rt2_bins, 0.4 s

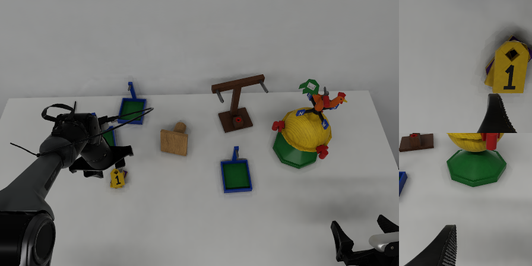R 167 -281 132, 90 10 -43, 9 -100 -4, 100. L 340 279 83, 5 -2 -100, 26 -97 3, 43. Camera 18 67 782, 52 -2 -86, -4 -100 0

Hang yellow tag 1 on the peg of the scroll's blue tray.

0 128 128 128 128 128 128 0 129 128 127 129 127 127 145
